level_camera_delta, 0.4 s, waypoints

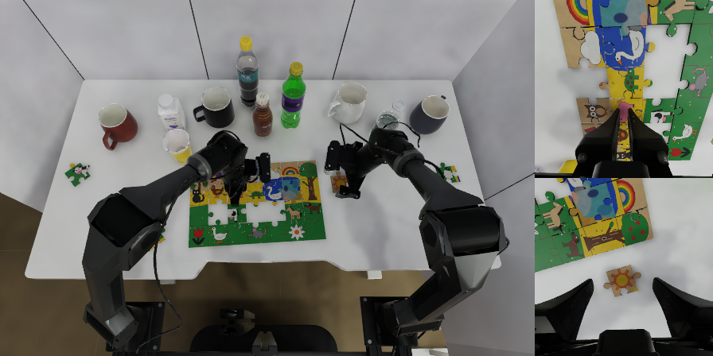R 206 811 350, -22 97 5, 20 -1 98, 95. L -75 823 323, 1 100 -1, 4 -1 -100, 11. Camera 850, 0 92 40, 100 0 0

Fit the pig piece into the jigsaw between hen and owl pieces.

R500511497498466498501 L503511503501500500499
